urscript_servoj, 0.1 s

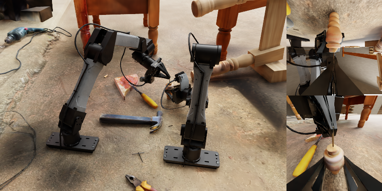R joints -4 113 25 68 -53 -17, 362 -121 61, 62 76 -21, 78 -63 -1, 42. L joints -25 133 109 -56 64 -103, 369 -104 128, -30 -85 -43, 95 -33 -1, 1. Camera -617 -170 697, 81 15 -57, 17 -98 -1
servoj([-0.0743, 1.9767, 0.4295, 1.1854, -0.9312, -0.2895]) # right
rq_move(145) # right
servoj([-0.4292, 2.3159, 1.9029, -0.9710, 1.1113, -1.7893]) # left
rq_move(251) # left

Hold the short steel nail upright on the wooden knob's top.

servoj([-0.0738, 1.9810, 0.4262, 1.1860, -0.9290, -0.2883]) # right
rq_move(255) # right
servoj([-0.4273, 2.3307, 1.8713, -0.9362, 1.1382, -1.7810]) # left
rq_move(255) # left
